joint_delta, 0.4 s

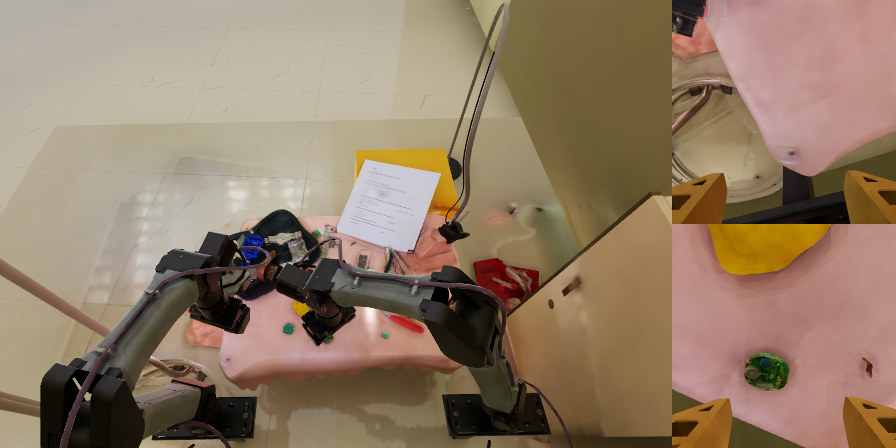R joints 63 120 92 -62 0 25, 179 43 44, 0 -1 -100, 62 -79 1, 51. L joints -13 71 51 -70 0 6, 178 270 101, 0 1 -100, -33 -95 0, 55. Camera -114 20 894, 57 1 -82, -1 -100 -1

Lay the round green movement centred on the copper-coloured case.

R512504497502495493499 L500500500500500500501
